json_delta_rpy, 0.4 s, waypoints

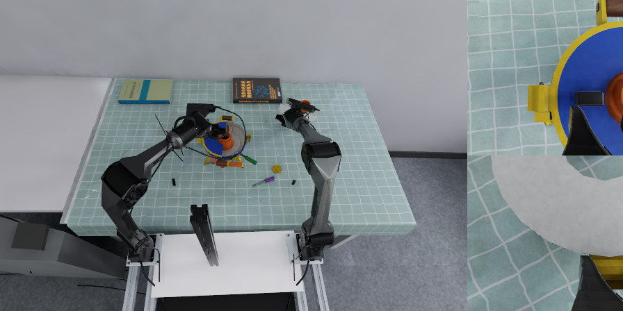R 521 -294 74, 46 -23 -86, -44 -90 0, 27. L 378 70 201, 49 -7 -87, -10 -99 3, 34. Camera -194 -8 968, 52 -2 -85, -1 -100 2

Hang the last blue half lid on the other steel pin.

{"right": {"position": {"x": -16.3, "y": 12.1, "z": 17.8}, "rotation": {"roll": 3.8, "pitch": 0.3, "yaw": -2.4}, "grip": 0.00}, "left": {"position": {"x": 2.5, "y": 4.7, "z": 2.8}, "rotation": {"roll": -3.3, "pitch": -2.2, "yaw": 2.0}, "grip": 0.41}}
